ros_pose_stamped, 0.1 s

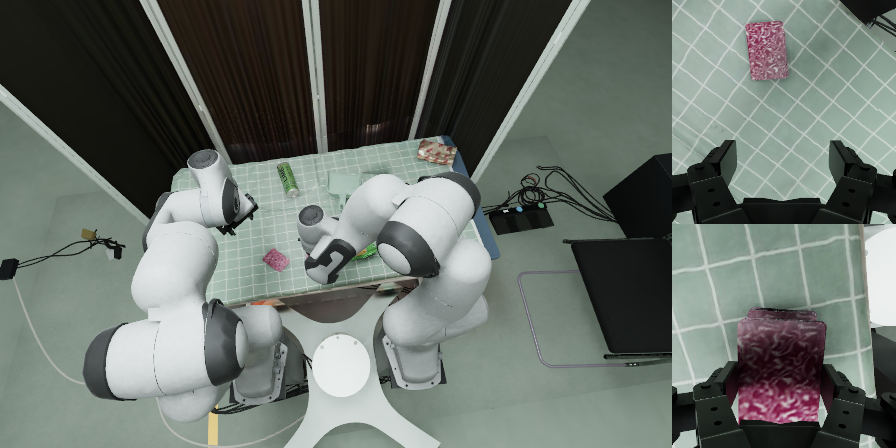R 281 36 57, -1 0 -100, -99 14 1, 55. L 356 266 233, -1 0 -100, -69 73 0, 64. Camera -164 -11 1188, 46 -2 -89, -8 -100 -2
right_pose: {position: {x: 0.2812, y: 0.0356, z: 0.0568}, orientation: {x: 0.657, y: -0.754, z: -0.004, w: 0.003}}
right_gripper: {position: 0.0548}
left_pose: {position: {x: 0.3558, y: 0.2658, z: 0.2333}, orientation: {x: 0.369, y: -0.929, z: 0.000, w: 0.003}}
left_gripper: {position: 0.0642}

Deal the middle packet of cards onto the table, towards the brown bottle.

right_pose: {position: {x: 0.2815, y: 0.0328, z: 0.0672}, orientation: {x: 0.657, y: -0.754, z: -0.002, w: 0.002}}
right_gripper: {position: 0.0150}
left_pose: {position: {x: 0.3558, y: 0.2659, z: 0.2333}, orientation: {x: 0.369, y: -0.929, z: 0.000, w: 0.003}}
